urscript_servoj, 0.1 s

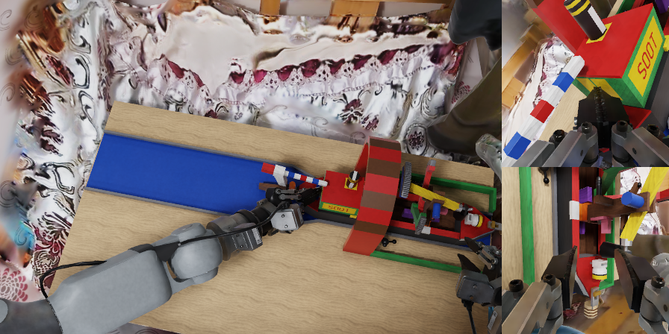R joints 18 -16 -76 134 8 -21 -15, 404 -316 269, 72 16 -68, 69 -14 71, 35. L joints 14 -47 52 -97 -24 3 0, 536 -63 204, 56 -75 -35, -79 -34 -52, 0. Camera 106 59 1290, 40 1 -92, 3 -100 0
servoj([0.3133, -0.2806, -1.3196, 2.3343, 0.1355, -0.3627, -0.2705]) # right
rq_move(167) # right
servoj([0.2364, -0.8211, 0.9133, -1.6949, -0.4142, 0.0463, -0.0081]) # left
rq_move(255) # left

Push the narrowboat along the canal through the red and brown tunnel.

rq_move(165) # right
servoj([0.2382, -0.8248, 0.9164, -1.6962, -0.4140, 0.0413, -0.0036]) # left
